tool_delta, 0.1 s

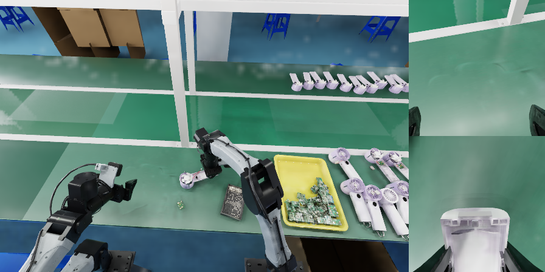R 31 783 414, -2 100 0, 32 1 -95, 40. L -303 668 325, 22 57 79, 96 0 -26, 91. Camera 832, 1 78 63, 100 -1 0

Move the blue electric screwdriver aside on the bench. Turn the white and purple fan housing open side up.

R505505497497503504469 L494506499496498503501
